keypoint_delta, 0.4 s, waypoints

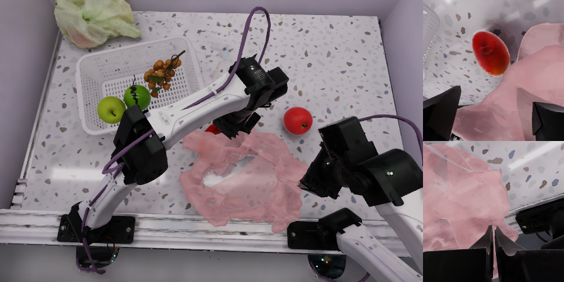R 207 659 134, -11 96 27, 83 24 -51, 1. L 1 701 277, -24 96 13, 77 27 -57, 77. Camera 798, -1 94 34, 100 1 0

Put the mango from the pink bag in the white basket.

R500500500503501497496499502 L487569507495499502498500491
